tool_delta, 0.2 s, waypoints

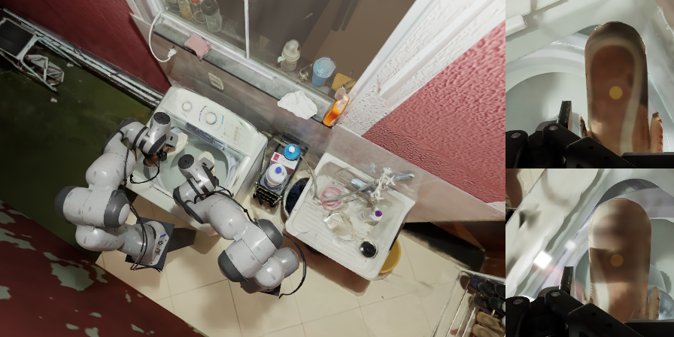R -234 1449 185, 8 98 -17, -99 6 -11, 88. L -501 1454 363, -37 91 -21, -57 -4 82, 88. Camera 1899, 0 98 19, 100 0 0

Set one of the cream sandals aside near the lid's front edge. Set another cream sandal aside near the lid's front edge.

R501499527501500499500 L500499526500500500500
